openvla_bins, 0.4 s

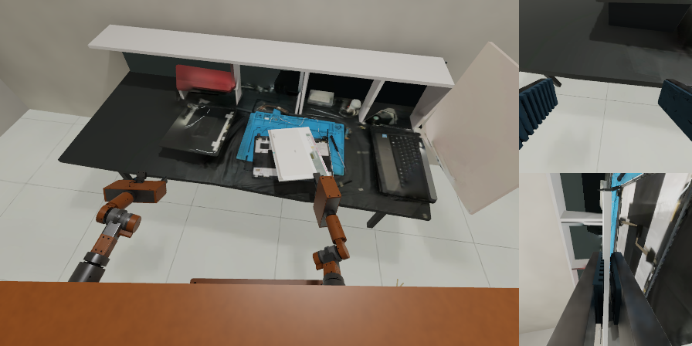R 206 16 889, -9 -69 72, 2 72 70, 4. L -394 26 902, -1 -27 96, 100 3 2, 88. Base. Camera 837, 1 -57 -82

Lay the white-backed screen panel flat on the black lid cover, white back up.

123 137 142 126 127 128 0 128 128 128 128 128 128 255 128 128 128
